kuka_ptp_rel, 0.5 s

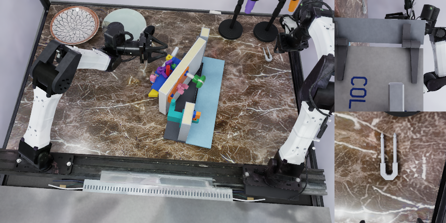R joints -4 125 111 -61 -5 -17, 482 -451 108, 25 5 -97, 17 -99 0, 42. L joints -29 136 83 49 60 -89, 423 6 136, 3 -100 -3, 5 -3 100, 41. Camera -156 -26 926, 39 1 -92, 6 -100 2

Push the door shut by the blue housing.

L: PTP_REL {A1 0.02, A2 0.03, A3 0.07, A4 -0.07, A5 0.06, A6 0.01}
L: GRIP(41.5)
